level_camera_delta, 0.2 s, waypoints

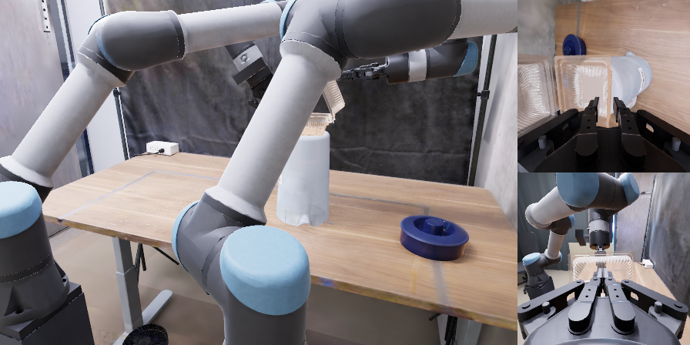R 223 69 944, -95 15 26, 26 0 97, 1. L 68 175 978, 55 83 -9, -82 56 14, 22. Camera 486, 0 34 94, 100 0 0

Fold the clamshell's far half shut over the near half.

R498500500500500499499 L493487501500500500501
